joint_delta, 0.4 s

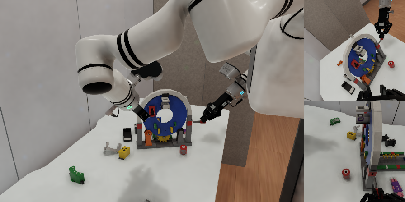R joints 28 94 -20 126 -41 -87 281, 212 -95 107, 63 32 -71, 44 -90 -1, 8. L joints -40 -62 -35 -55 -158 70 -33, 363 173 228, 8 -80 -59, -82 28 -49, 25. Camera 117 763 515, 32 -88 -37, -94 -34 0

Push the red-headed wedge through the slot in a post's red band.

R515495514499515516505492 L500500500500500500500499
